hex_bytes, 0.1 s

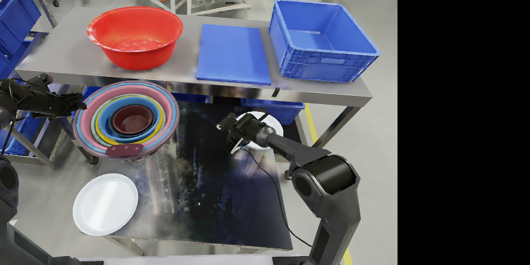R 195 662 459, 17 90 40, -72 39 -57, 2. L -392 527 475, 18 81 56, -92 34 -20, 47. Camera 701, 4 80 60, 100 -4 0

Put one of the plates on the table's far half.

7F78098687F17F47E0FFF80080080080080080071C
